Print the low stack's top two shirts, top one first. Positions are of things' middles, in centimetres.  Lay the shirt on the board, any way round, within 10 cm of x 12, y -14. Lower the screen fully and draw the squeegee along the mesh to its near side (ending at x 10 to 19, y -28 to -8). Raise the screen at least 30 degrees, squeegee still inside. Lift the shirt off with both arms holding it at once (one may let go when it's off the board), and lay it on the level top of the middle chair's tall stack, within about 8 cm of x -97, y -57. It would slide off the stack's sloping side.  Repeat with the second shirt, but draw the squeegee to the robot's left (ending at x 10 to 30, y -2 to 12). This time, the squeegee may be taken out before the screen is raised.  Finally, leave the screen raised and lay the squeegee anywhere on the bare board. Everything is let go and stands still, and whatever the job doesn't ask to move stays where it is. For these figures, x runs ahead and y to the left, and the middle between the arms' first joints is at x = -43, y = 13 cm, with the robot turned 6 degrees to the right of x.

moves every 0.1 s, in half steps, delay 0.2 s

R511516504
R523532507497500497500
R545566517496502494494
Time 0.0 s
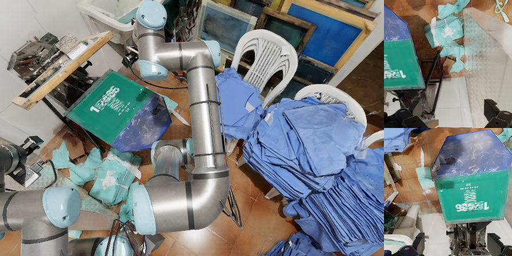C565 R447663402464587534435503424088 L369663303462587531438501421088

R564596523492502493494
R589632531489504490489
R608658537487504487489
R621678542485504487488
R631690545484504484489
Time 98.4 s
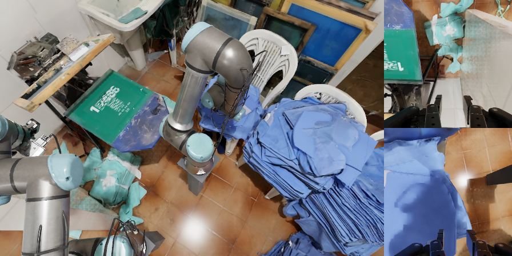C565 R541803421501600500430500428036 L366664316460588525447500415034

R472622510
R481582506
R488552505
R493528502
R496514501
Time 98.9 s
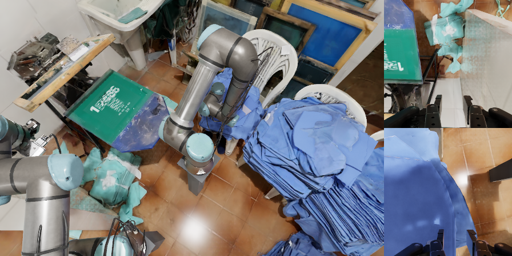C565 R537822423501600500430501429036 L366664316460588525447500415034

R498508499
R498504499
hold
hold
hold
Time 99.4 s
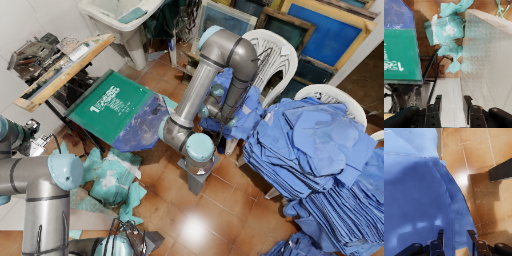C565 R537824423501600500430500429036 L366664316460588525447500415034

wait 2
R494512506499504502500
R487524513
R485536514499506502500
R483542513
R488542511
R491542508
R494532504
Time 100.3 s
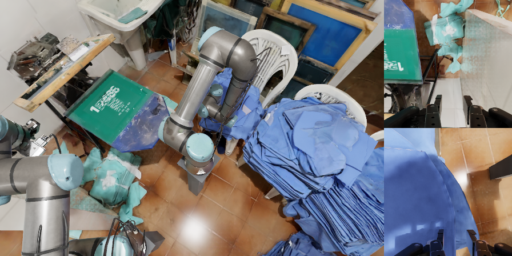C565 R535828424500600499428500430036 L366664316460588525447500415034

R497522501
R497512501502502501464
R500506500502500501464
R500502500502500501464
hold
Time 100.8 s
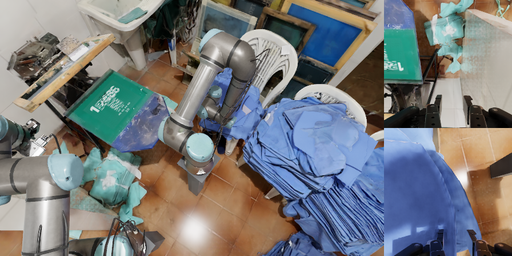C565 R534832425500600500428500431036 L366664316460588525447500415034

R500500500500500500477
R499500497500500500491
R498500499500500500491
R498500499500500500491
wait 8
R502482501
R503462499
R504436501
R505414504
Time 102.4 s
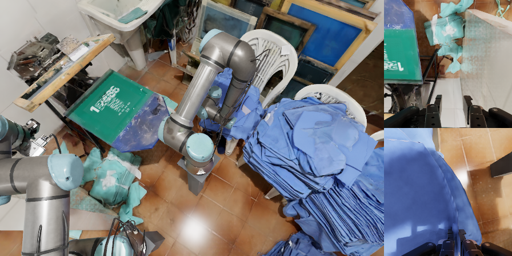C565 R534831425500600500428500431009 L366664316460588525447500415034

R508380507
R509350511
R512318514
R511296516
R513282519
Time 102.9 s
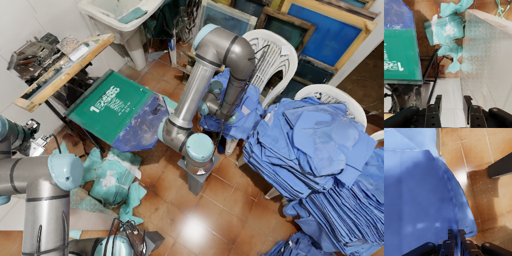C565 R535815426500600500428500431009 L366664316460588525447500415034

R513272519
R513268519
R513266519
R511264518
R510264520
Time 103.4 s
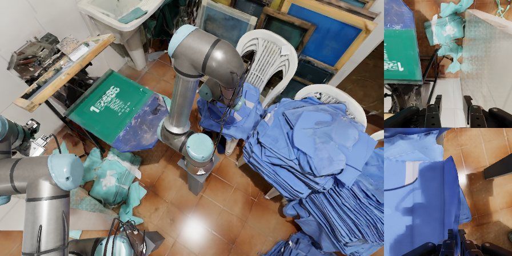C565 R537786429500600500428500431009 L366664316460588525447500415034

R498268527492498491491
R485272533486496485491
R462280546475492473491
R441284559466490464491
R417296574464486461491
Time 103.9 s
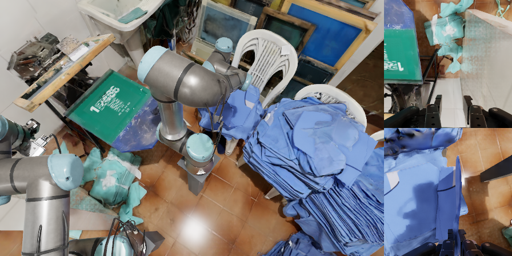C565 R537748433503600496429499430009 L366664316460588525447500415034

R399306585466484462491
R378326597474482469491
R365340605481482475491
R345358615489480484491
R330370621495480490491
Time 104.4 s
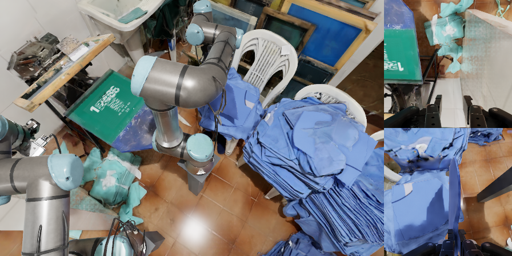C565 R523720446522595480434500425009 L366664316460588525447500415034

R318388619497480495491
R313402616499482497491
R307420608500484500491
R305434601500486500491
R302446591500488500491
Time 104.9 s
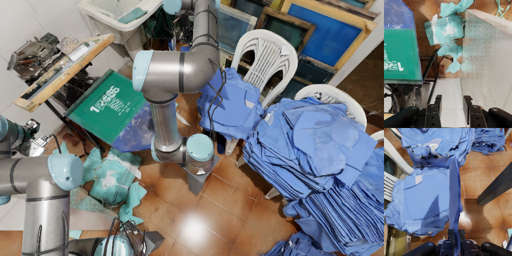C565 R497702464528594480442500418009 L366664316460588525447500415034

R300454584500488500491
R306464561501490503491
R312470542503492505491
R323478507506492508491
R332484481507494511491
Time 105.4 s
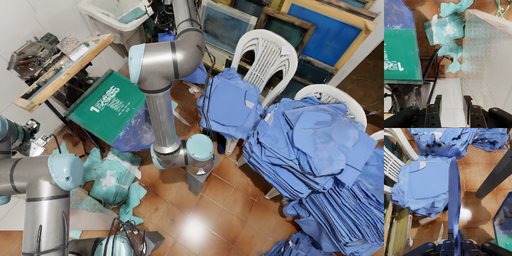C565 R468695476529594482447500415009 L366664316460588525447500415034

R345492441510496516491
R355498409511498518491
R368502381514498521491
R378504364513500523491
R385506349513500523491
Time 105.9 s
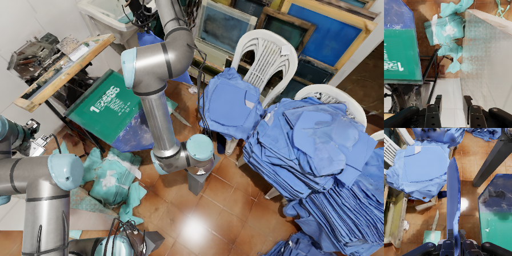C565 R443693469522596486449500414009 L366664316460588525447500415034

R386508341513500523491
R388508333512500521491
R389508331511500518491
R391512330510500516491
R393516331510500514491
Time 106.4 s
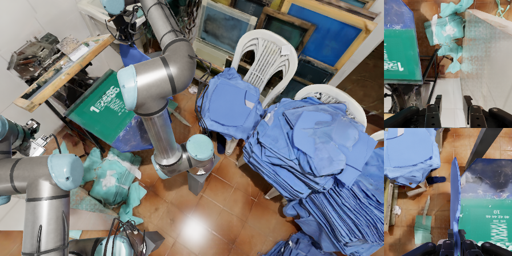C565 R428695449512599492450500414009 L366664316460588525447500415034

R395528331508500513491
R395538331508500513491
R395556331507500511491
R395568331505500510491
R398584334506500508491
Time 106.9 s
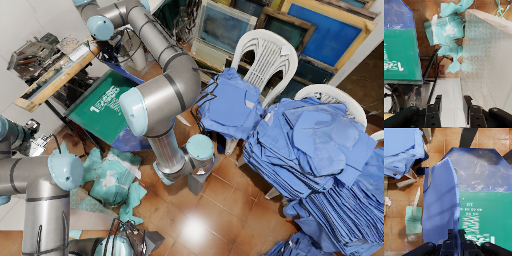C565 R411698423505600497450500414009 L366664316460588525447500415034

R401596339504500508491
R407612348503500505491
R411622353
R418634364
R422642371
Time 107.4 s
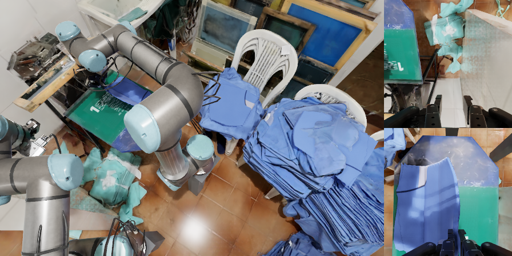C565 R396711399501600499450500414009 L366664316460588525447500415034

R431650383
R436654393
R444658406
R450660414
R458650429
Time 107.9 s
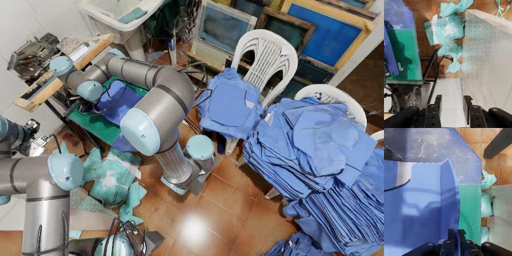C565 R384733381501600500450500414009 L366664316460588525447500415034

R465640440
R474620456
R481604467
R488588477
R492576485
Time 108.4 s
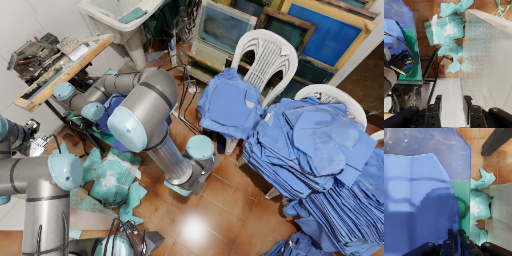C565 R378756370501600500450500414009 L366664316460588525447500415034

R496554492
R497536495
R499520497
R500510500
R500506500
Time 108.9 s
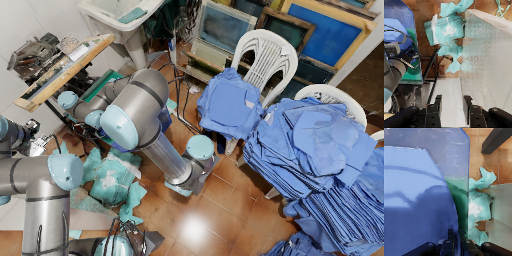C565 R377764368501600500450500414009 L366664316460588525447500415034

hold
hold
hold
hold
hold
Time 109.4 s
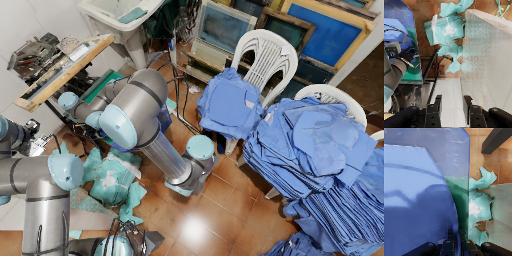C565 R377765368501600500450500414009 L366664316460588525447500415034

hold
R500498500502500501527
R500498500502500501527
R500498500502500501527
R500498500500500500527
R500498500500500500517
hold
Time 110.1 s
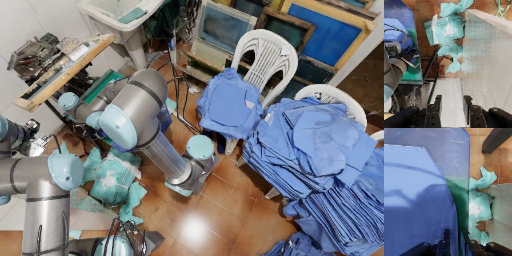C565 R377766368501600500450500414033 L366664316460588525447500415034

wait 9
R502480501
R503460499
R518432504500506500500
R530408510500514500500
R575400533500538500500
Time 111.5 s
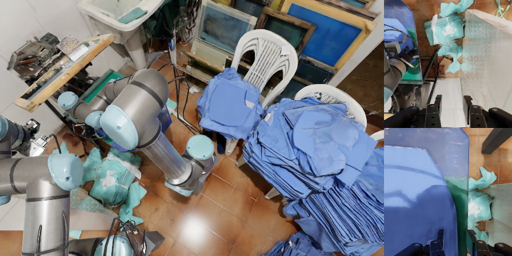C565 R377763368501600500450500414036 L366664316460588525447500415034

R617400553500560500500
R655404572500580500506
R681408584500594500506
R695408591500602500509 L492500518
R702410595500606500509 L482500536
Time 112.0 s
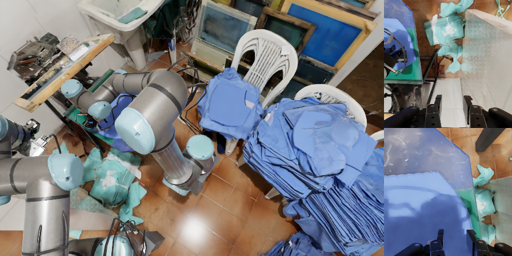C565 R392747375500600500429500430036 L366664316460588525447500415034

R694414595500606500506 L463502576499500497489
R685418596501604498506 L448502609499500497489
R663428593501598496500 L429504645497500495480
R643436591499594496500 L416504673497500495480
R621444594499588491500 L410506685496500494481
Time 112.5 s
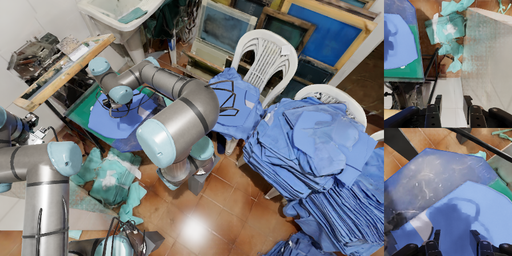C565 R420734390500600500403500477046 L361664325460589524447500415024

R603448597499586491500 L406508690496500494482
R585452599497582489500 L406516686497500495485
R575456600497580489500 L407522682497500495486
R558464586497568489500 L418536656499500496494
R548472572499558491500 L429546633499500497495
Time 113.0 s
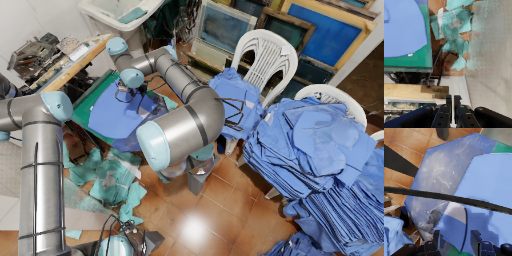C565 R436726404504600498403504522047 L348665353463590522447499415005

R532482550498540493500 L453554592
R520490530499524496500 L474556559
R511496516499514497500 L498558527
R506500508499506497500 L513560504
R503500503 L526568490
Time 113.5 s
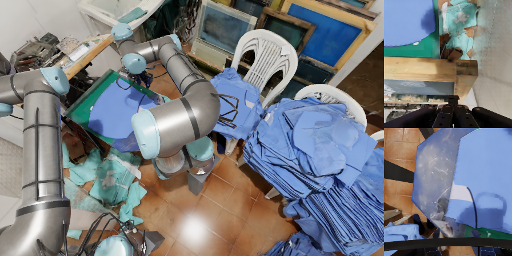C565 R442722413507600496410508544047 L340671368464591522447500415000

L538572481
L550592470
L560614463
L569636457
L572652454
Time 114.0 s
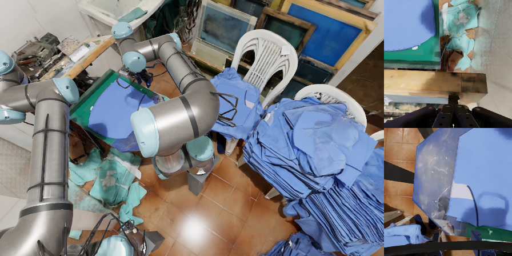C565 R442722413508600496411509546047 L345684366464591522447500415000

L570662453
L567670455
R482498509500502500500 L562676457
R465498518501504498500 L557678460
R424492538499508496500 L552680462
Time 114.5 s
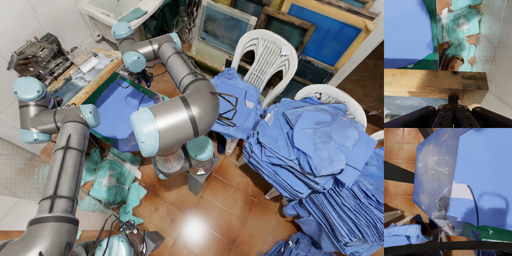C565 R442722413508600496411509546047 L355707360464591522447500415000

R392490555497512495500 L547684467
R354486572494516492500 L539682471
R327486585495518490500 L533678475
R310490594493518489500 L526662479
R300498599495516490500 L520650483
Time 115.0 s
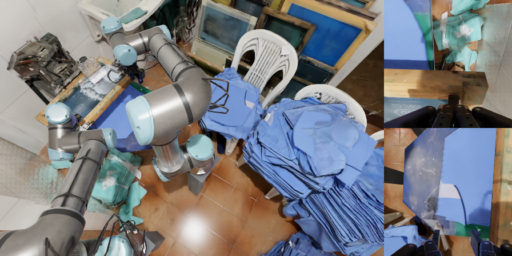C565 R428720421510599494414512550047 L362734355464591522447500415000

R295510599494514492500 L515626486
R293520599494510492500 L510608489
R291532598496508494500 L507574492
R291540598496504494500 L504548495
R305544590497502495500 L503528497
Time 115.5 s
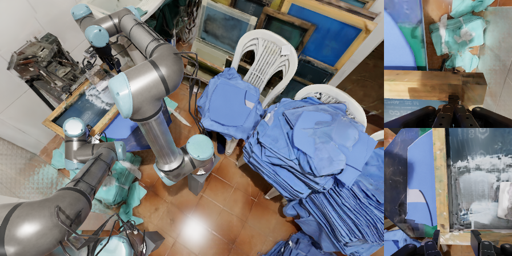C565 R398721436514598490419518556047 L364754353464591522447500415000

R317544583 L503514499
R352540567 L503508499
R382532552 L503506499
R422524533 L503504499
R451514520 L501504498
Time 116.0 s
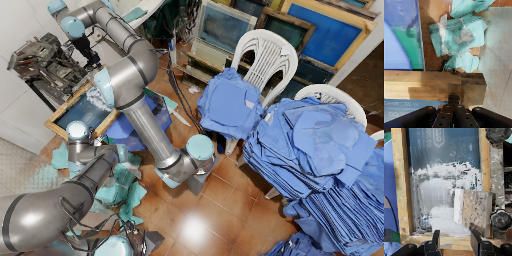C565 R373726449516598489420520556047 L365757353464590522447500415000

R474508510
R486504504
R493502502
R496502499
hold
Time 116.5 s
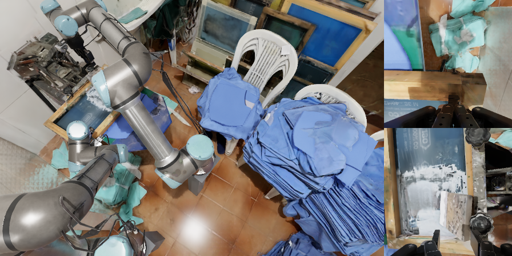C565 R365728452517598489420520556047 L365757353464590522447500415000

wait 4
R488512492497502497500 L516492489
R474524483496504494500 L531482476
R451544469492508491500 L545484445
R434558457491512489500 L554488419
R440564457492510491500 L551504403507500511500
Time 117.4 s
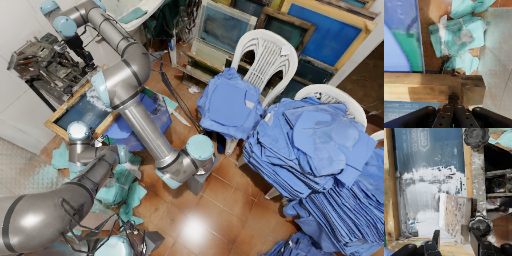C565 R363730451517598488420521557047 L366756352464591522447500415000

R452564461494510492500 L545522395515500520500
R472564470496506494500 L534538404524502535500
R488562477497504497500 L524548413531502548500
R502556480 L515546429531500548500
R513554481 L508540444527500545500
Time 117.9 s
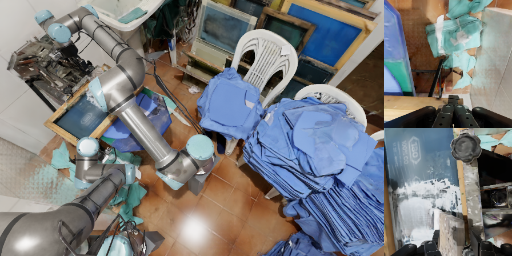C565 R356739445521596483424527560047 L373758339457587526447500415000

R521530480 L504524461521500532500
R526504479 L502512475515500520500
R529488476502500501493 L500504487507500511500
R533480475502500501493 L500502494504500506500
R536478474502500501488
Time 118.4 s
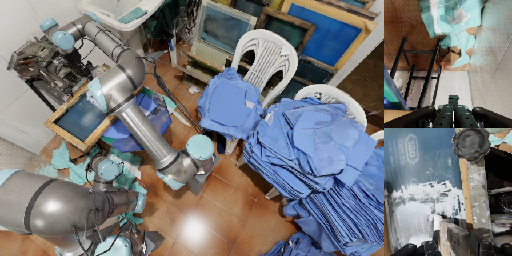C565 R358746442522596482425528560047 L375764331441572537447500415000

R538480473500500500488
R540484473500500500489
R540488473500500500489
R531492481500500500464
R521494488500500500464
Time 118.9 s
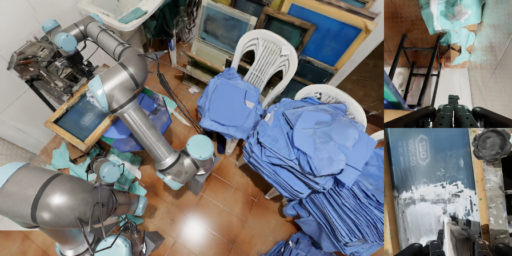C565 R363743437522596482425528560035 L375764330440570538447500415000

R512494495502500501469
R506494500502500501470
R506494500500500500480
R506496502500500500480
R504496501500500500480
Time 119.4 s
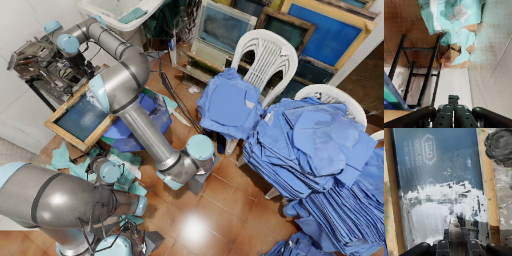C565 R365743435521596482425528560020 L375764330440571537447500415000

R504496501
R504496501
R504496501
R504496501
R504496501
R504496501
R504496501
R504496501
R504496501
R504496501
R504496501
R504496501
R504480501
R506466500500498500490
R516464490502482501490
R523464482501464503490
R535472469504440508490
R544480455503422509490
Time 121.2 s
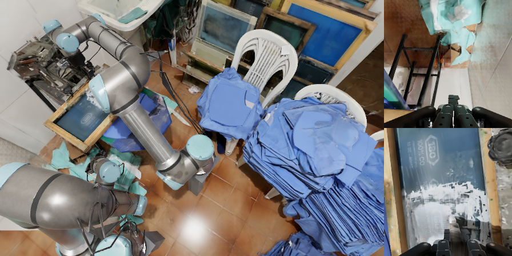C565 R366740435522596483423528557019 L375764330440571538447500415000

R551484447505408512490
R557488443504400514490
R559490441505396512490
R561492442505392512490
R560496444503392509490
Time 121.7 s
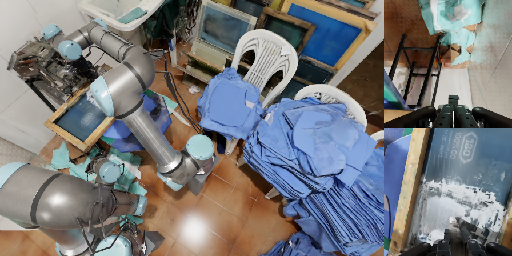C565 R373738428521598494404522519019 L375764330440571538447500415000

R562498446504392508490
R560502450504392506490
R562504453504392506490
R561506455505392504490
R561506455503392503490
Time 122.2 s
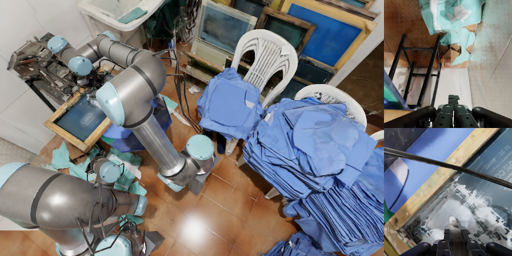C565 R382739419516598506408518465019 L375764330440571538447500415000

R553506460503404503490
R547506465504416501490
R532516473504440501490
R520524477502460501490
R509520486502476501490
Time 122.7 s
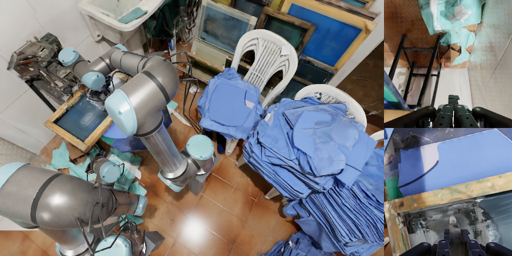C565 R390740413509599514436517425019 L375764330440571538447500415000

R503514490502488501490
R500506494500494500490
hold
hold
hold
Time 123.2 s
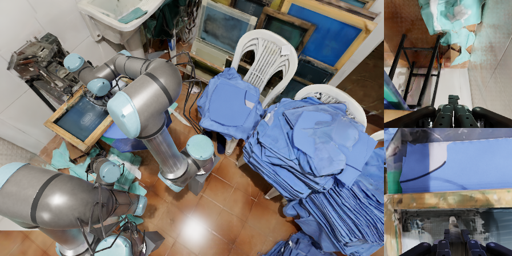C565 R391743411508598516444517419019 L375764330440571538447500415000

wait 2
R494498492
R487500483
R481502473
R477504467
R474508462
R475510460
R475512460
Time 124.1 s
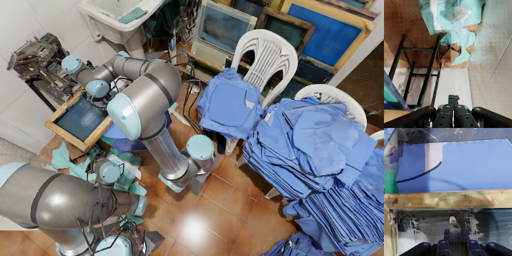C565 R389743407508598515444517419019 L375764330440571538447500415000

R475512460
R479510468
R479510468
R479510468
R478510465
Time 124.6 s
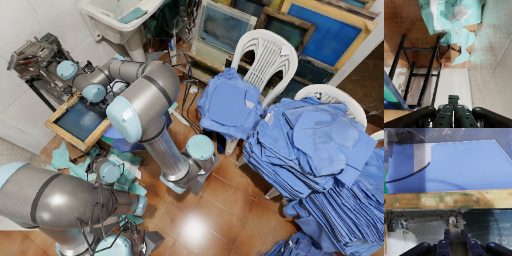C565 R386744402508598516444517419019 L375764330440571538447500415000

R474510462
R473510460
R474508458
R473508455
R474508456
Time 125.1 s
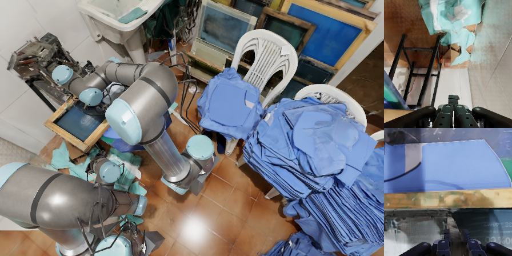C565 R382744397508598516444518419020 L375764330440571538447500415000

R478508463
R478508463
R479508462
R478506459
R474506456
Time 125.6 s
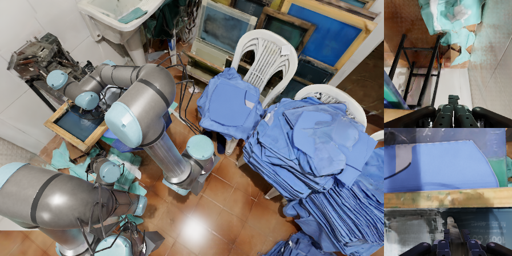C565 R379744392508598516444518419020 L375764330440571538447500415000

R475506454
R473506453
R473504453
R475506454
R479506462
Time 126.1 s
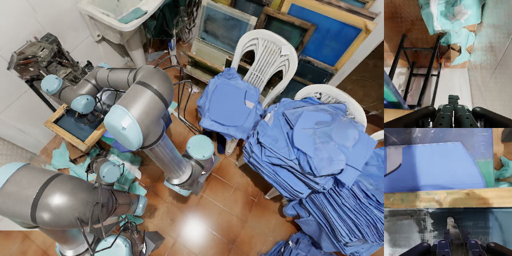C565 R375744386508598516444518419020 L375764330440571538447500415000

R480506464
R481506467
R481506469
R483506469
R482506471
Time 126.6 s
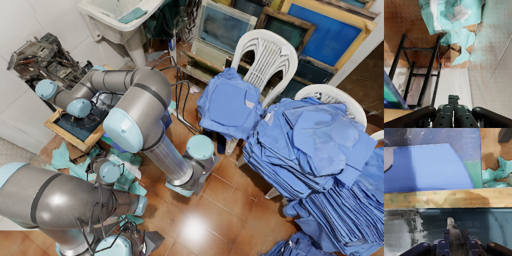C565 R372744380508598516444517419020 L375764330440571538447500415000

R484506472
R485506474
R487506477
R488506477
R490506480
